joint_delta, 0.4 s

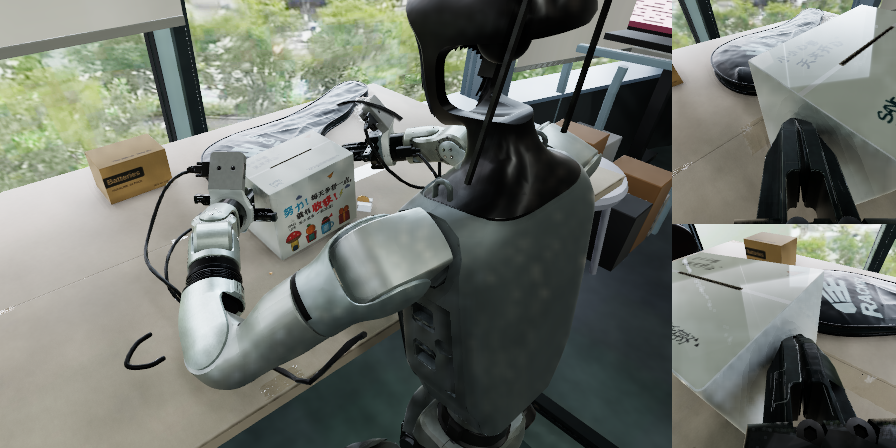R joints -28 -35 1 -13 34 41 18, 379 -115 130, 79 55 -26, 57 -82 -2, 0. L joints -38 48 -22 -3 -50 28 -14, 382 72 118, 70 -66 -27, -68 -73 4, 0. Camera -209 359 537, 62 -50 -60, -62 -78 0

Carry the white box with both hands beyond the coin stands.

R518502511504491478511500 L500495490503509484490500
